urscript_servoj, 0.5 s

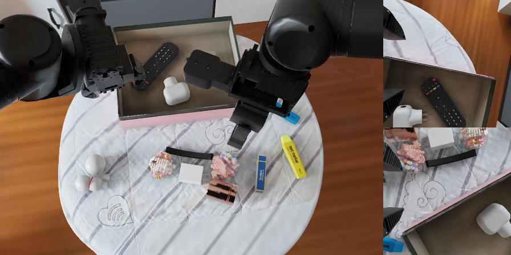R joints -105 -32 110 -99 -114 69 -15, 414 -113 86, 5 7 -100, 85 -53 0, 52. L joints -94 35 -101 -88 158 23 72, 537 118 111, 26 4 -97, 15 -99 0, 71. Camera 157 28 754, 38 -7 -92, -17 -99 0
servoj([-1.8338, -0.5574, 1.9224, -1.7301, -1.9822, 1.2008, -0.2650]) # right
rq_move(114) # right
servoj([-1.6324, 0.6037, -1.7565, -1.5380, 2.7507, 0.4007, 1.2485]) # left
rq_move(63) # left

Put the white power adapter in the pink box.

servoj([-1.8023, -0.4187, 1.9060, -1.7611, -2.0117, 1.1667, -0.3184]) # right
rq_move(105) # right
servoj([-1.6511, 0.6814, -1.7610, -1.5564, 2.7398, 0.4603, 1.2248]) # left
rq_move(62) # left
